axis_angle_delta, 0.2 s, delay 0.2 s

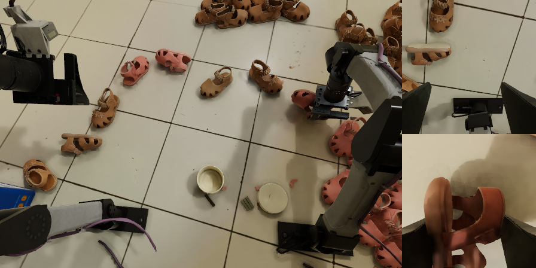R 417 -347 34, -13 -26 -95, -96 28 6, 68. L 268 356 303, 46 -1 -89, 1 -100 1, 87. Camera 57 0 707, 34 8 -94, 9 -99 -5

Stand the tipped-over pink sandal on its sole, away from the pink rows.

right position: -0.1 0.5 2.3; rotation: -0.07 0.35 0.93 2.4; gripper: 6.2
left position: 0.0 0.0 0.0
